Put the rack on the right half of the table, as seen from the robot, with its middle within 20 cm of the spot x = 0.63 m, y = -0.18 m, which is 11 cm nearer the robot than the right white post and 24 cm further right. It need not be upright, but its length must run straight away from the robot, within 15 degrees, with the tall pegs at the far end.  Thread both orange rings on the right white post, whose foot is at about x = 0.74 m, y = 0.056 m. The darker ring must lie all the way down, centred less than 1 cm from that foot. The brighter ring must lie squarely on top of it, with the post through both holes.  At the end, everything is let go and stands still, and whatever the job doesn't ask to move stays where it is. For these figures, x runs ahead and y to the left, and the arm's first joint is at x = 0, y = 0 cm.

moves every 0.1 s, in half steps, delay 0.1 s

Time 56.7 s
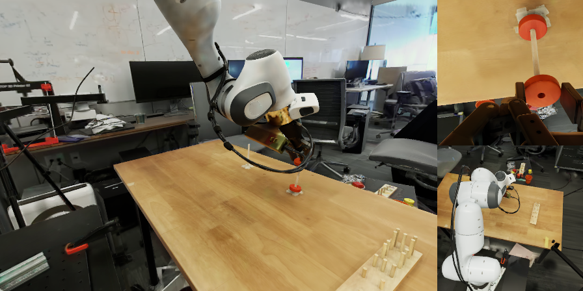C517 R561564406541586530452492587036e460443338

R515524508
R514522509
R511520509
R511514509
R511514509
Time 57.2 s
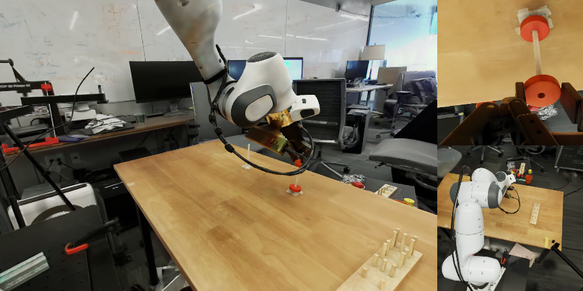C517 R561566406541587529452493588036e460444339

R511514509
R511514509
R511514509
R511514509
R511512509
R511512509
R505514506501500501490
R503514503501500504490
R503514503495500515490
R501516504487498525490
R500516503484498533490
R500518503480498534490
R500518503480500534490
R500518503478500536490
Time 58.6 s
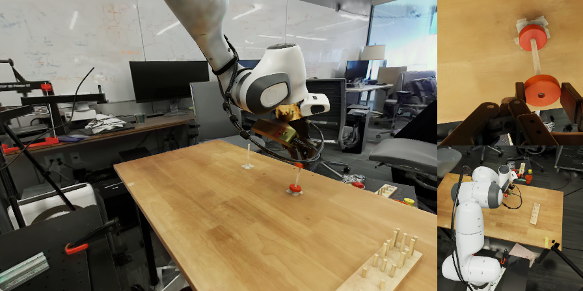C517 R561566406525594524451491587036e461446339

R499524501485502525490
R496530501489504515490
R494540500494506505490
R494544500496506504490
R493544501497506503490
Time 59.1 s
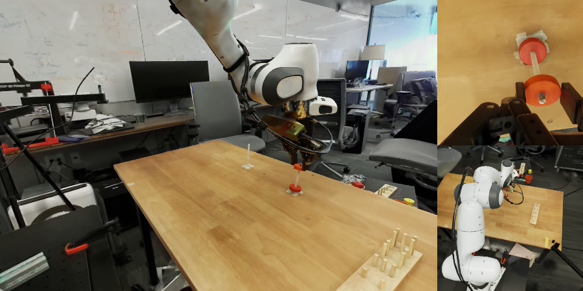C517 R561570406513598517450491586036e464450340

R493544501499506501490
R493542501500506500490
R493544501500506500490
R493544501500506500490
R493542501501506499490
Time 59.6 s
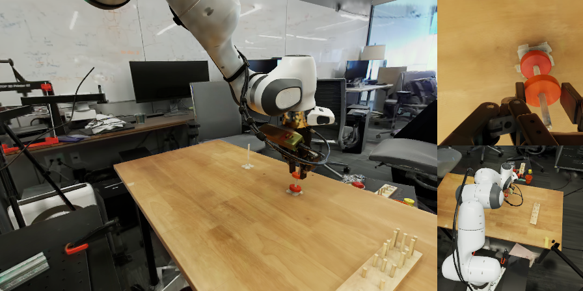C517 R559576406512598516450492586036e465454342

R496536501501506499490
R496532501501506499490
R496526501501506499490
R497520500501508499490
R497522500501508499490
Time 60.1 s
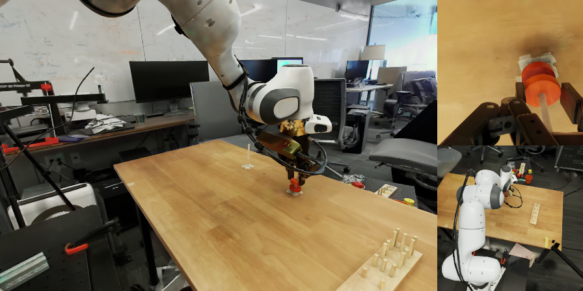C517 R559582406512598515450492586036e466457343

R496522501501508499490
R496522501501506499490
R499518501501506499490
R499514501501506499490
R499510501501506499490
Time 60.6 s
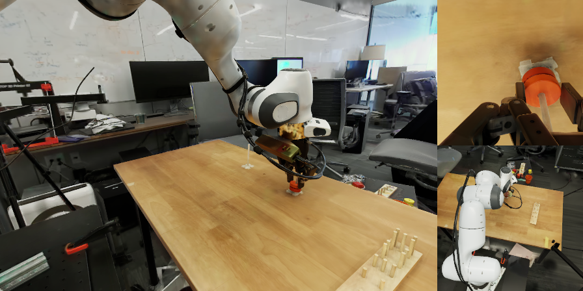C517 R558584406512598515450493586036e466458343

R499506501501506499490
R499506501501506499490
R500506500501506499490
R500506500501506499490
R499506501501506499490
R499506501501506499490
R500506500501506499490
R500506500501506499490
R499506501501506499490
R499506501501506499490
R500506500501506499490
R500506500501506499490
R499506501501506499490
R499506501501506499490
R500506500501506499490
R500506500501506499490
R500506500501506499490
R500506500501506499490
R499506501501506499490
R500506500501506499490
R500504500
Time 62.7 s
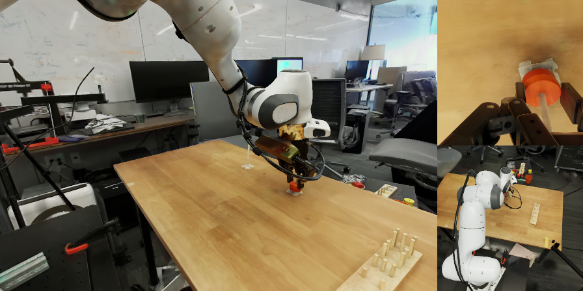C517 R558584406512598515451492587036e466458343

R500504500
R500504500501502499536
R500504500501502499536
R500504500501502499536
R501502499501502499529
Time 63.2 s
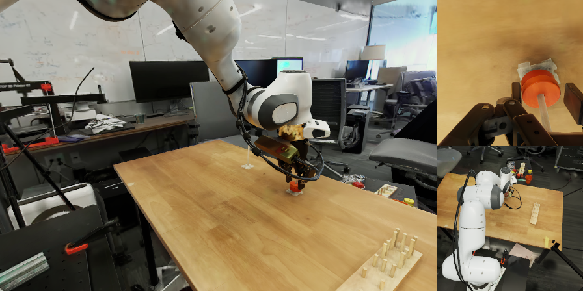C517 R558585406512598515452492587047e466458343

R492480491501502499520
R484460485501502499512
R466432474
R451406464
R437390457
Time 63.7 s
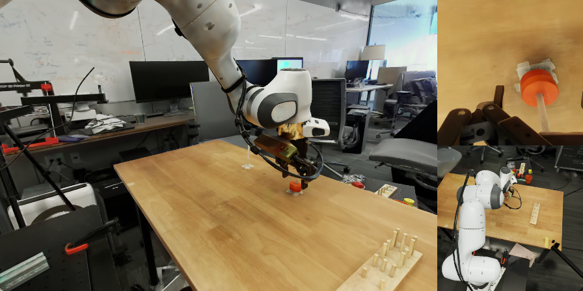C517 R557582405512598516452492587071e465456342

R430386453
R429396454
R430408453
R446436458
R461460465
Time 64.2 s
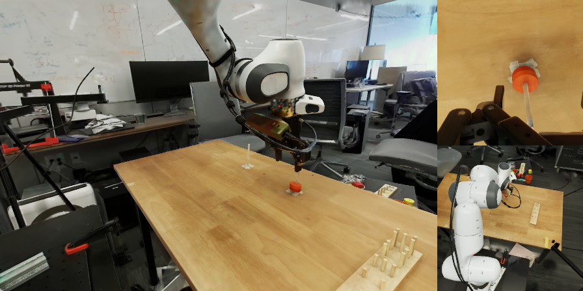C517 R550566402512598517452490587071e458441337

R472478472
R481488476
R485490481
R491488484
R492486485
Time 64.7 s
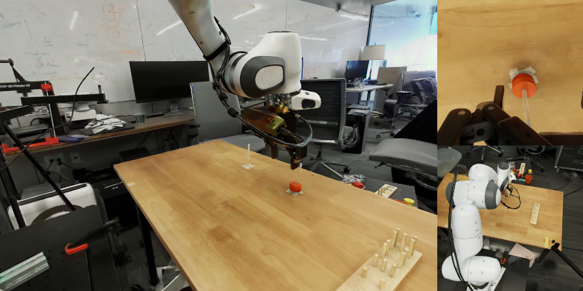C517 R546564399511598517452490587071e456437335

R492486488
R493486490
R493488490
R495488491
R495490491
R495490491
R495490491
R495490491
R496490493
R495490494
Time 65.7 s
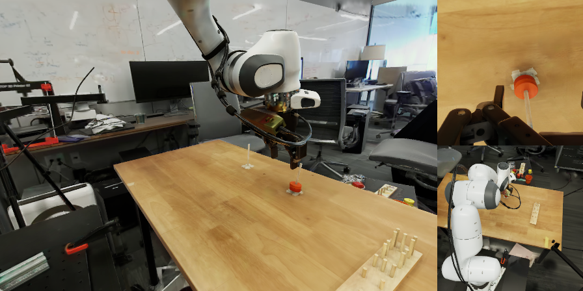C517 R546563398511598516452491587071e455437335

R496492496
R497496497
hold
hold
hold
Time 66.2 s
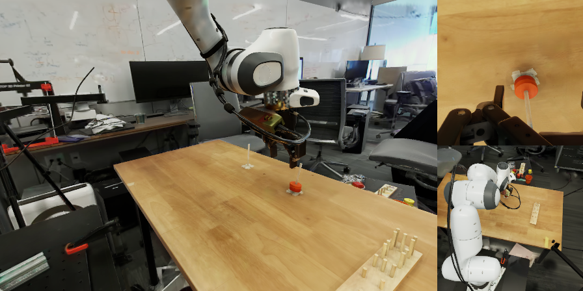C517 R545562398512598516453491588071e454436334

hold
hold
hold
hold
hold
hold
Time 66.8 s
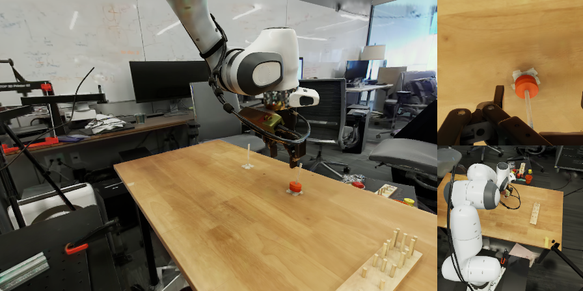C517 R545562398512598516453492588071e454435334

hold
hold
hold
hold
hold
